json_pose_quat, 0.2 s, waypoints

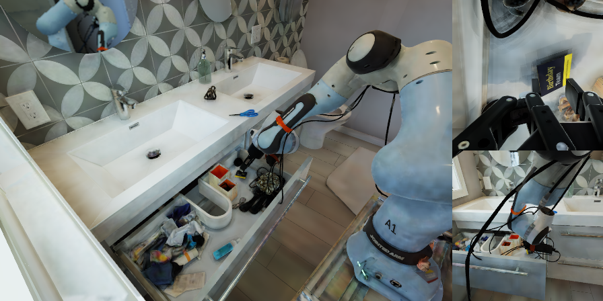R 578 -51 -234, 25 35 -90, -36 90 25, 30. Camera 55 500 520, 58 -50 -64, -65 -76 0
{"arm": {"position": [0.578, -0.051, -0.234], "rotation": [0.158, -0.159, 0.962, 0.158], "gripper": 0.030}}

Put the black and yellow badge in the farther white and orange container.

{"arm": {"position": [0.580, -0.055, -0.242], "rotation": [0.157, -0.151, 0.965, 0.147]}}
